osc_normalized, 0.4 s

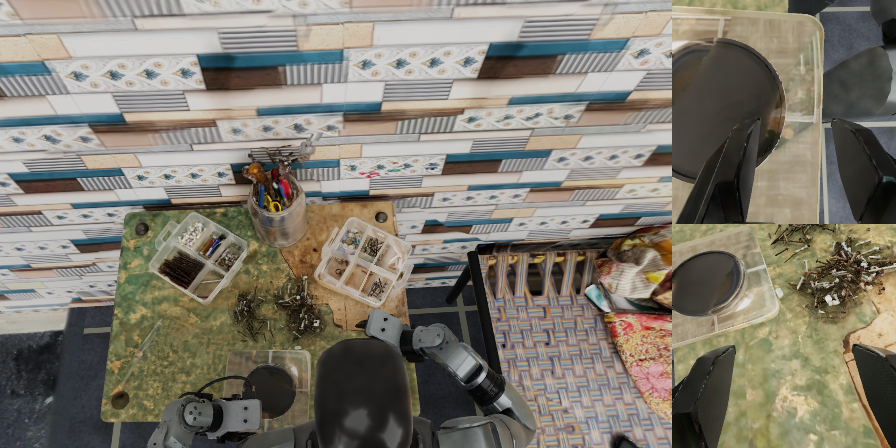R 206 -7 99, 17 81 -56, 94 -30 -15, 64. L 74 186 43, 0 -62 -79, -100 1 0, 41. Camera -38 52 1095, 45 -2 -89, -3 -100 1

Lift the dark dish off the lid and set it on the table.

[-0.064, 0.105, -0.051, -0.061, -0.021, 0.104, -0.55, 0.109, 0.098, -0.010, -0.033, 0.004, 0.048, -0.03]
